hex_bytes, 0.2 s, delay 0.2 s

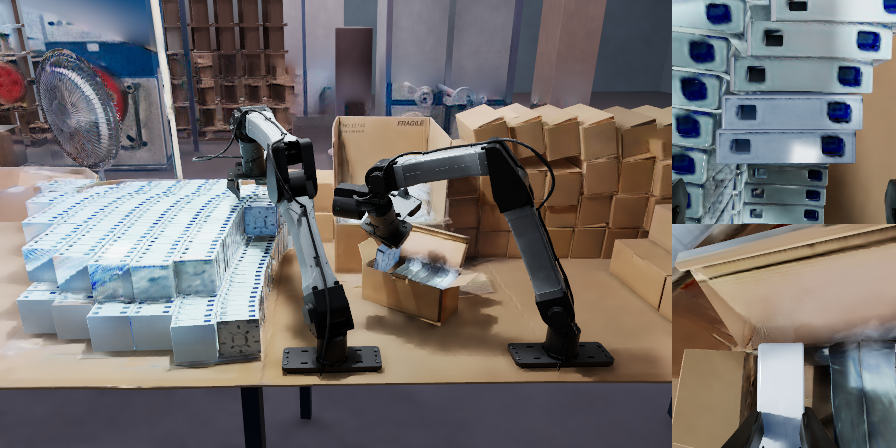R 130 502 1169, 22 71 67, 78 29 -56, 19. L -213 452 1371, -1 92 40, 100 -1 6, 98. Camera 664, 0 37 93, 100 0 0

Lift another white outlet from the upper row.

8037EF8427D17A97DCFFF7F48078457FB7EF7F0000
